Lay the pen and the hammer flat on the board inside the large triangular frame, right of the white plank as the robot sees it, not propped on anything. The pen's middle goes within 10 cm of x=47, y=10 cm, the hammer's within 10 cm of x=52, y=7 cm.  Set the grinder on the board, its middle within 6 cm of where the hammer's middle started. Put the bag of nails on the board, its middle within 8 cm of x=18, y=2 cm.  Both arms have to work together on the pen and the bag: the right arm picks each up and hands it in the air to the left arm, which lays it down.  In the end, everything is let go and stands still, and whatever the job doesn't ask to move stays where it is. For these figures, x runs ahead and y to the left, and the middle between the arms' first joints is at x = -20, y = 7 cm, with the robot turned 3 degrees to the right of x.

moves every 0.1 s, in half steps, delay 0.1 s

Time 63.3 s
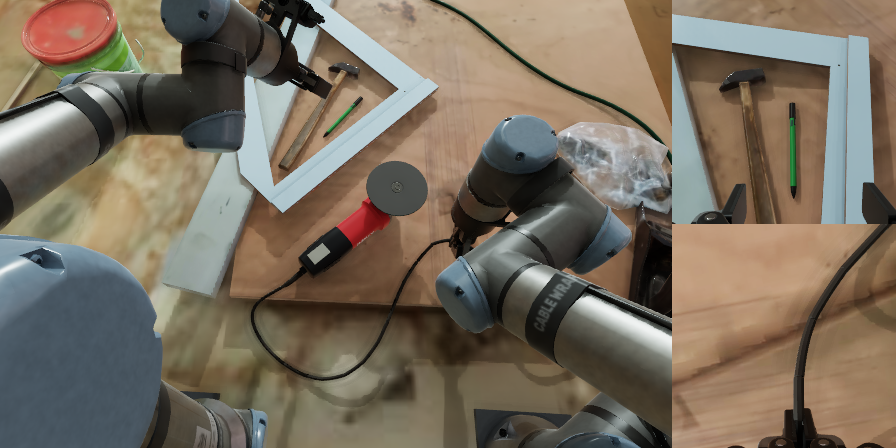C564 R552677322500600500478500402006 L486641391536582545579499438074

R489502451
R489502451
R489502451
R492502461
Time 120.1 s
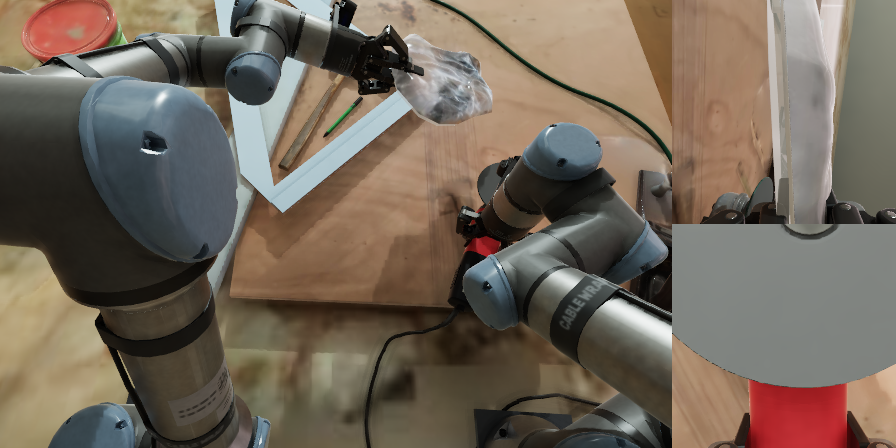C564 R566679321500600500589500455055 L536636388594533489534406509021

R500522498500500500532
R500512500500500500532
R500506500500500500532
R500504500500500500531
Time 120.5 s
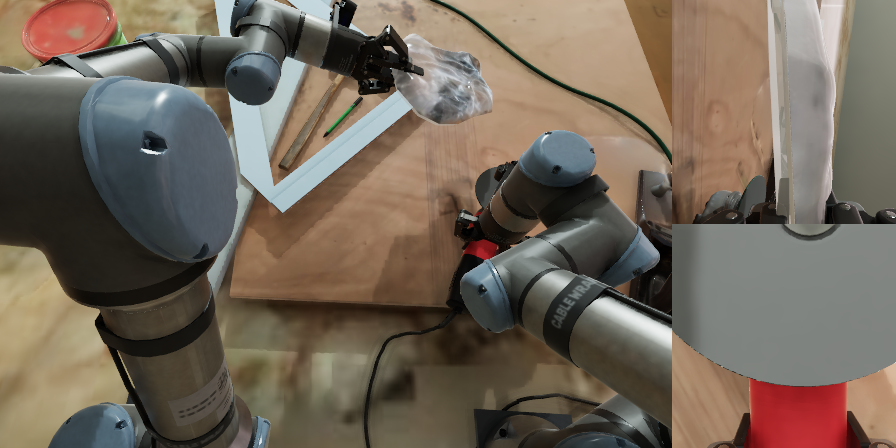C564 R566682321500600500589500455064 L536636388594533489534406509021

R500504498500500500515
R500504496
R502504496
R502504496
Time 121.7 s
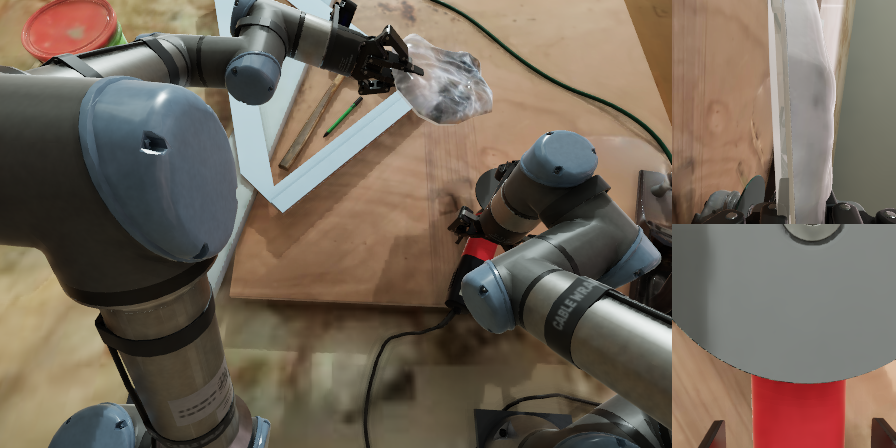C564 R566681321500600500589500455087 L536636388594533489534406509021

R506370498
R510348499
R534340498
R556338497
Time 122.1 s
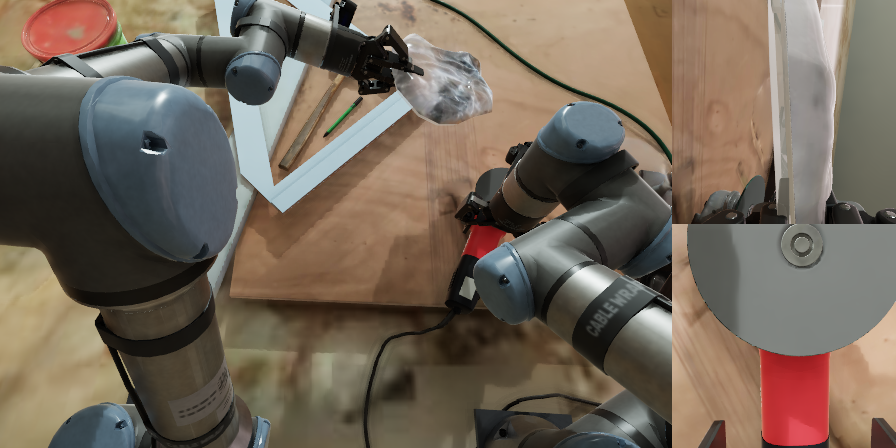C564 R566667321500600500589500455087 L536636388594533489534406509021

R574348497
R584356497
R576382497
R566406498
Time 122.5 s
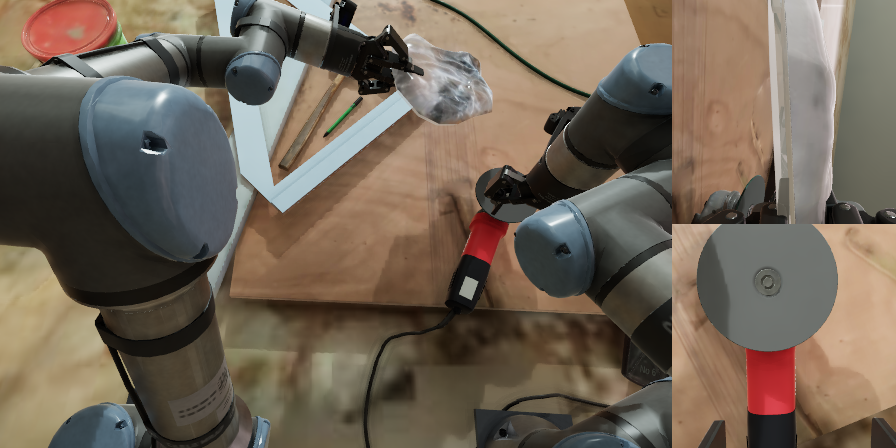C564 R574648321500600500589500455087 L536636388594533489534406509021

R546438497
R528462498
R516480499
R508490498
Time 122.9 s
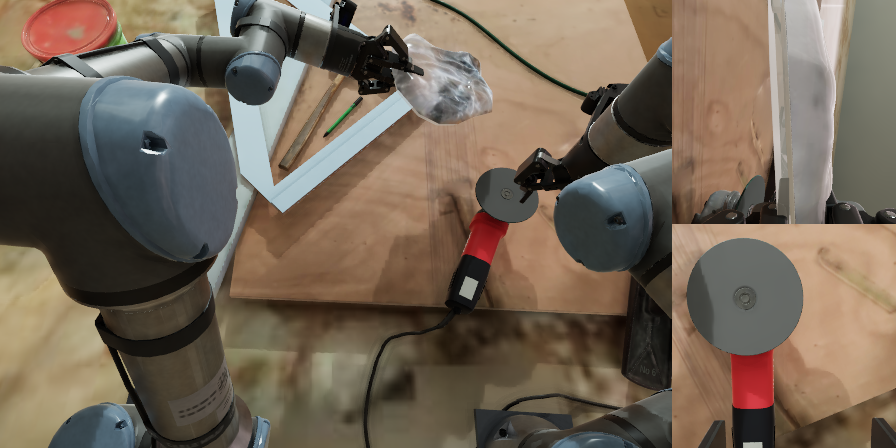C564 R580640321500600500589500455087 L536636388594533489534406509021

R504494498
hold
hold
hold
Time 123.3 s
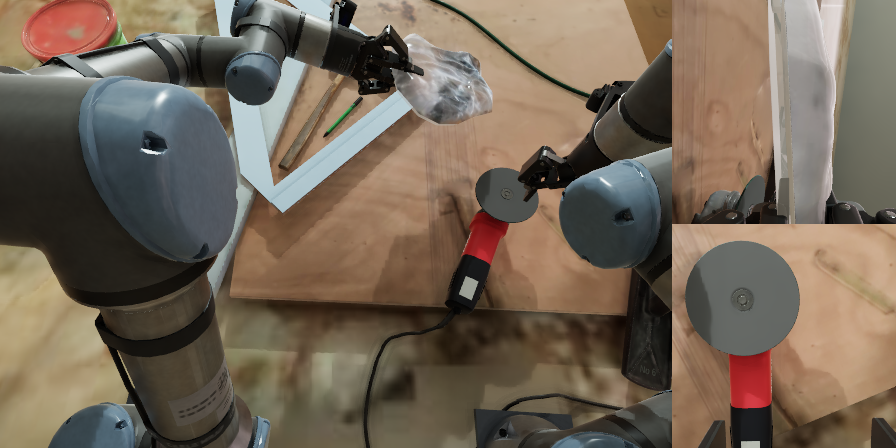C564 R581639321500600500589500455087 L536636388594533489534406509021

hold
L494504496
L481514485
L458530467502498500490
L431546446504494498490
L409562418506492496490
L390578391508490496490
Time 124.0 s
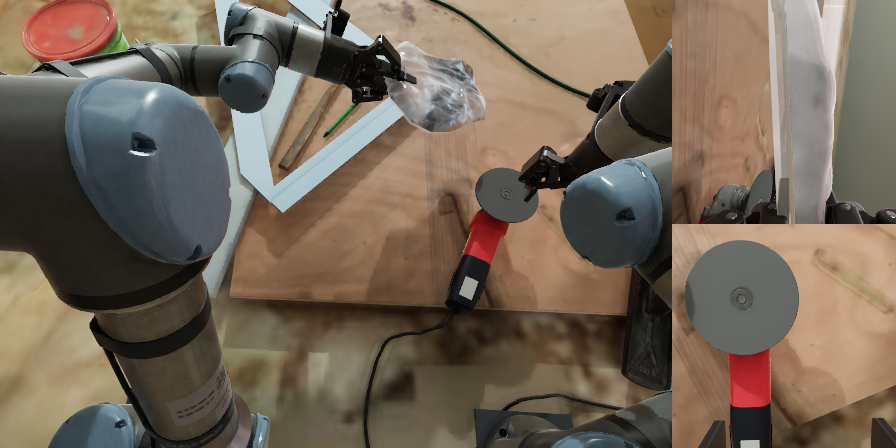C564 R581638321500600500589500455087 L531639385594533490534406509021

L382586365508488494490
L380592338510488495490
L387594319510486495490
L398590301510486493490
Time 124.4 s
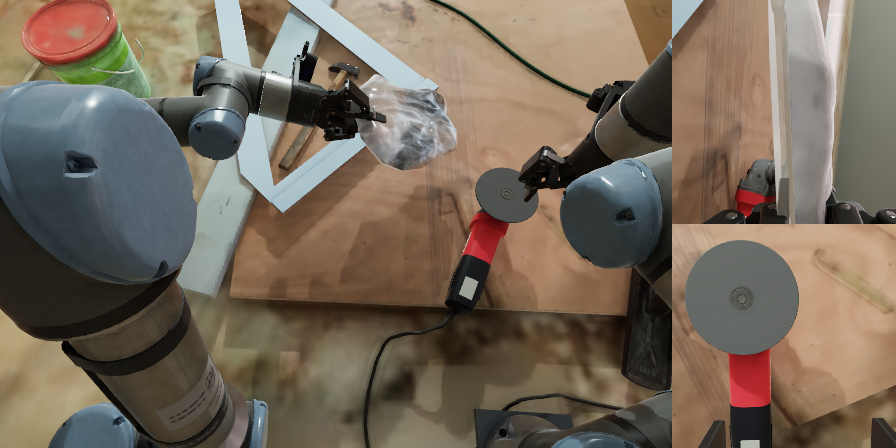C564 R581638321500600500589500455087 L517650370595531495532405507021

L414584294510484493490
L434576294510486493490
L452566305510486493490
L469554324510488495490
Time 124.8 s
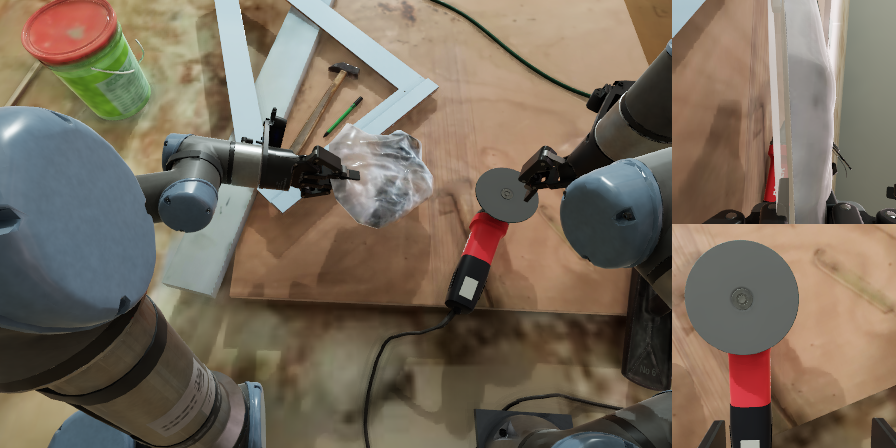C564 R581638321500600500589500455087 L506660346596529502528404505021

L483540353508488494490
L491528389506492496490
L496516428504494498490
L499508458
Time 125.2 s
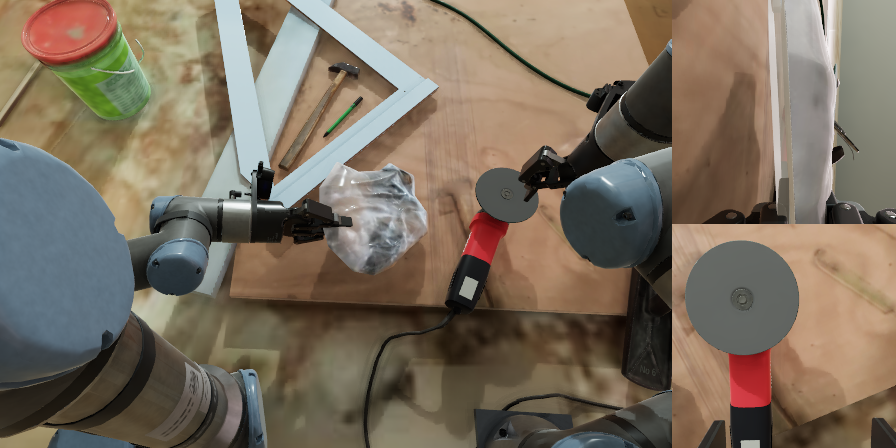C564 R581638321500600500589500455087 L503666327596526507526404503021

L499504480
L501502490
L500500496
hold
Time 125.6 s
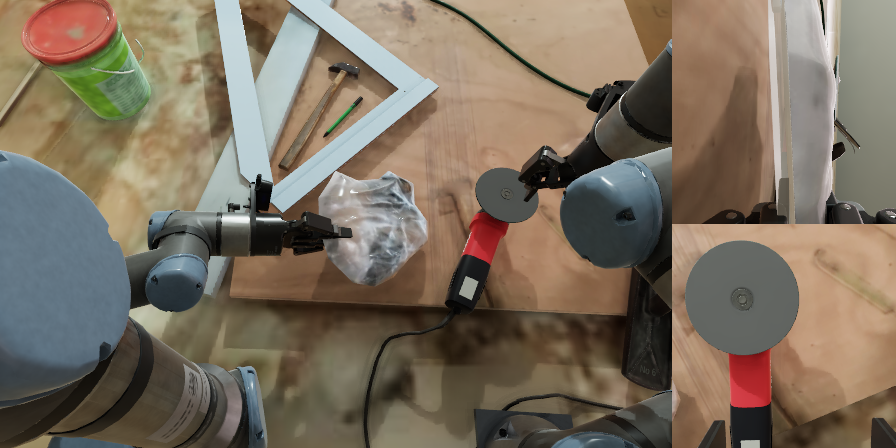C564 R581638321500600500589500455087 L503667323596526509526403503021

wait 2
L500512500
L500524500
L500532500
L500542500499500510532
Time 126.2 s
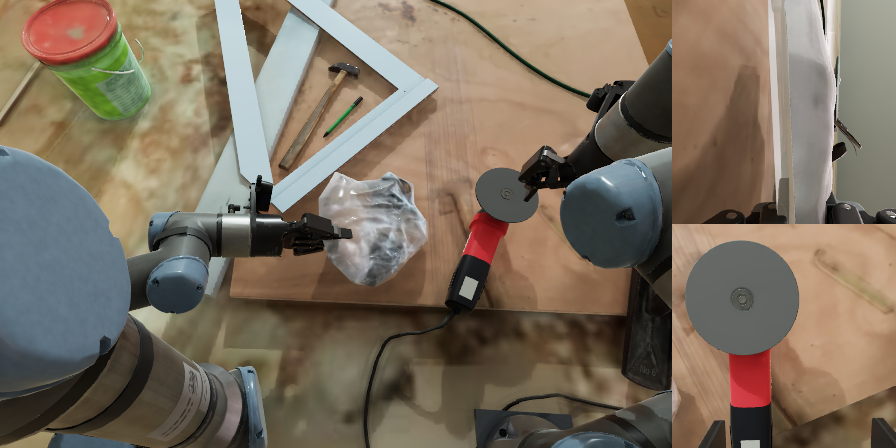C564 R581638321500600500589500455087 L503668323596526509526403503021

L500546500499500520532
L496548498496500530539
L494546498496500536539
L490544497496500538530
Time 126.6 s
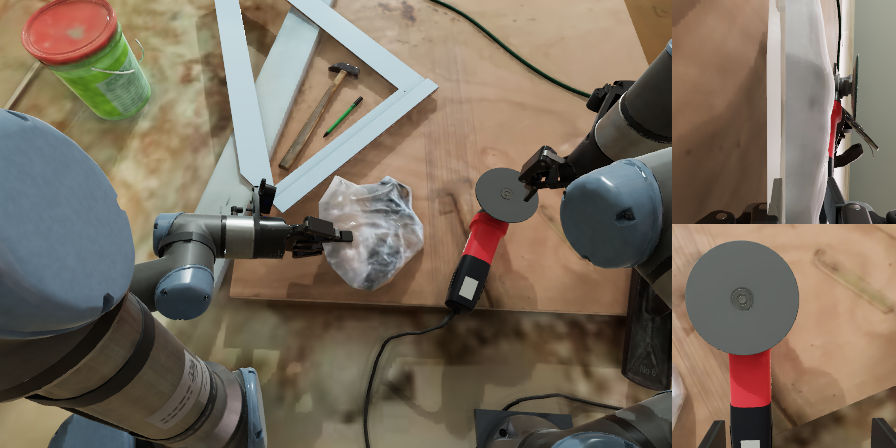C564 R581638321500600500589500455087 L503673323594533509532405503037

L486542497496500540516
L476532497498500530500
L466520496499500520500
L458510495499500512500
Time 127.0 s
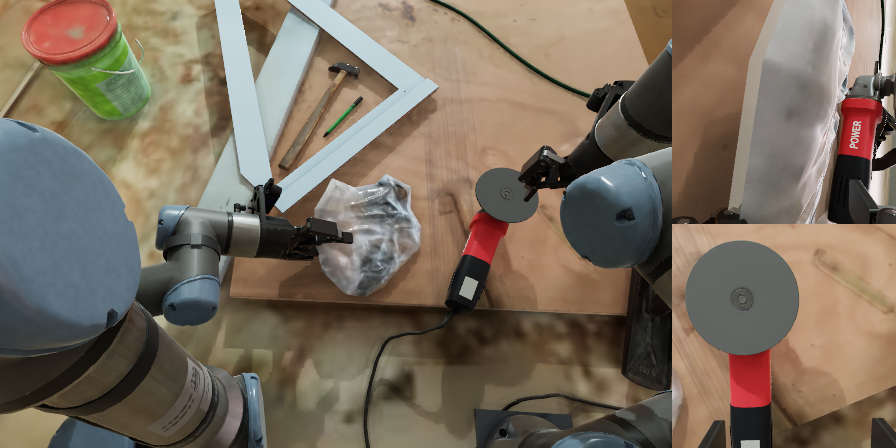C564 R581638321500600500589500455087 L501678323588546508546411504060

L454506495500500506500
L458502495
L446476495
L436452494
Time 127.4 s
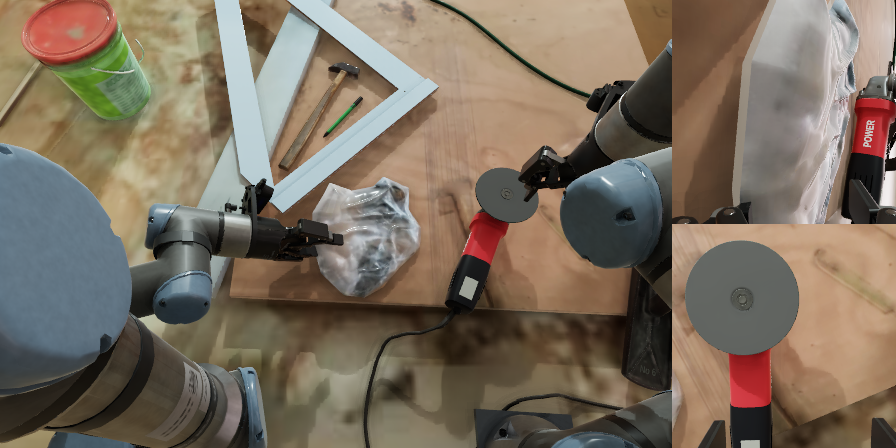C564 R581638321500600500589500455087 L496678323586550508549413505060

L436408494
L440374494
L448352493
L454340491
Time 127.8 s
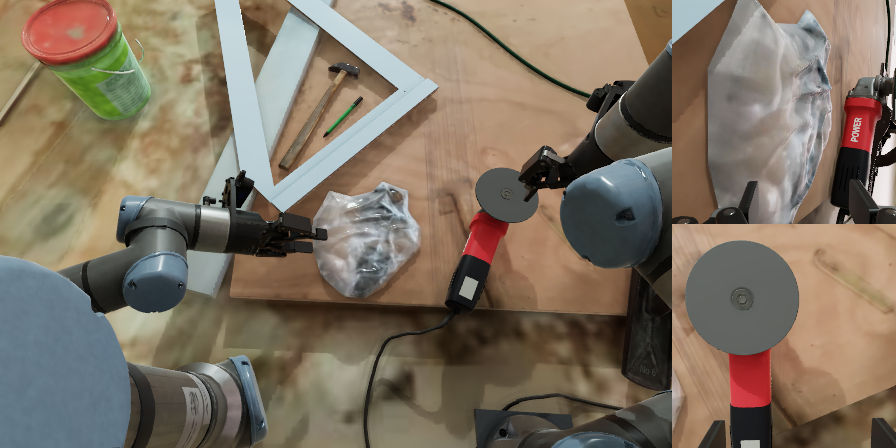C564 R581638321500600500589500455087 L489669322586550508549413505060

L464360492
L470382492
L480420493
L488450495
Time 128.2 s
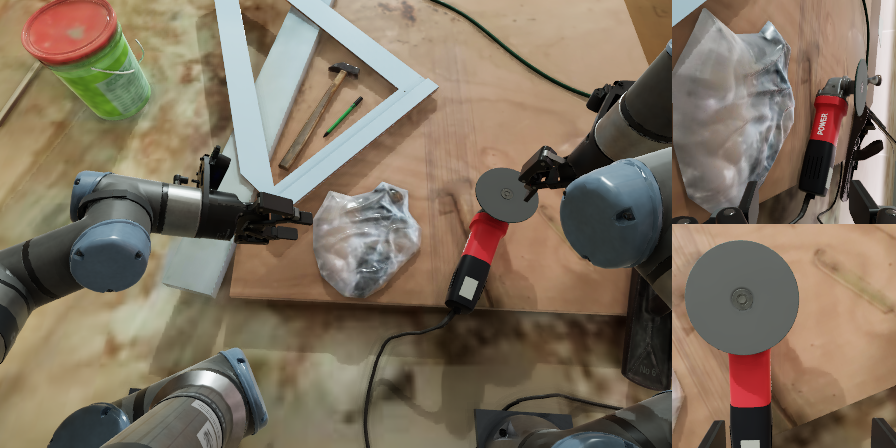C564 R581638321500600500589500455087 L484652322586550508549413505060

L494474498
L496486498
L498494500
hold
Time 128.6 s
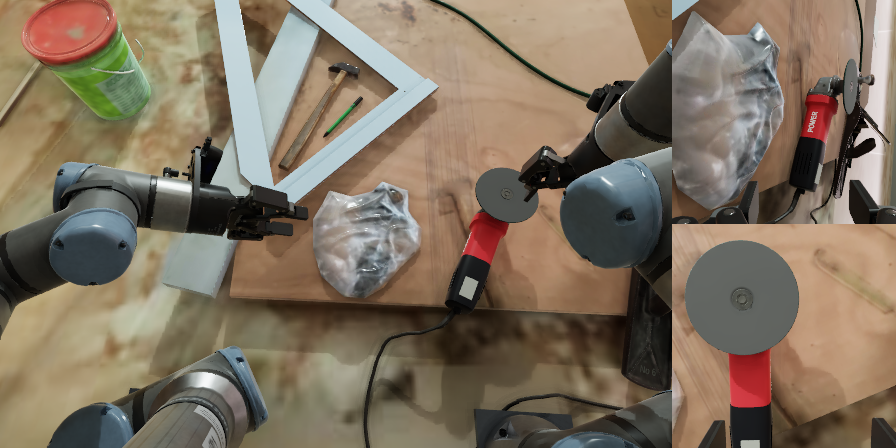C564 R581638321500600500589500455087 L483648321586550508549413505060

hold
hold
hold
hold
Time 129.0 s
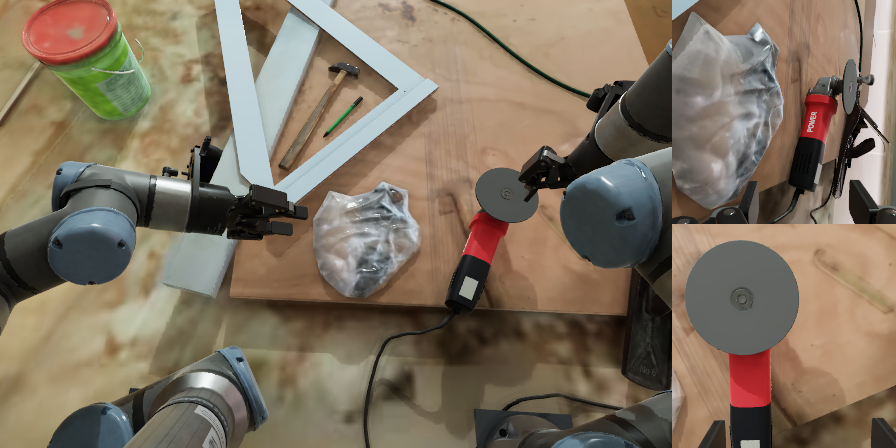C564 R581638321500600500589500455087 L483647322586550508549413505060

hold
hold
hold
hold
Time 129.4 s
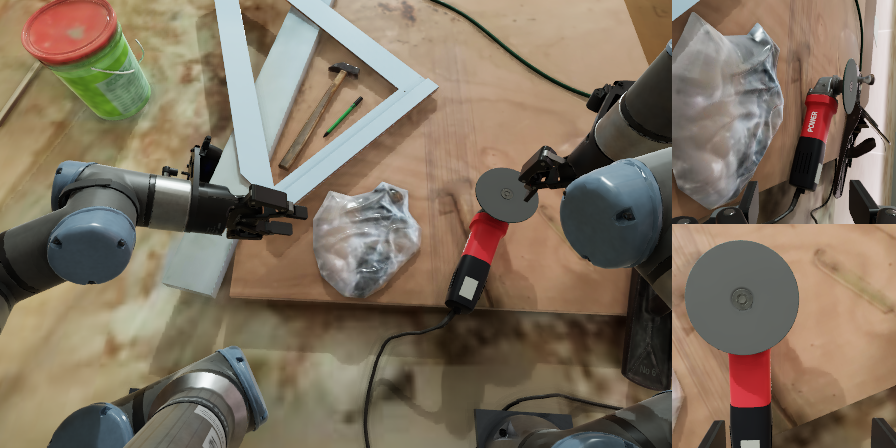C564 R581638321500600500589500455087 L483647322586550508550413505060

hold
hold
hold
hold
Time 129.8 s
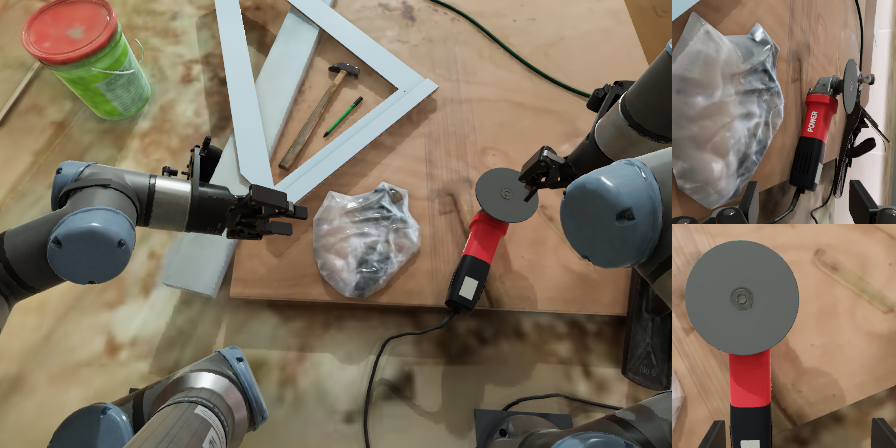C564 R581638321500600500589500455087 L483647322586550508550413505060

done
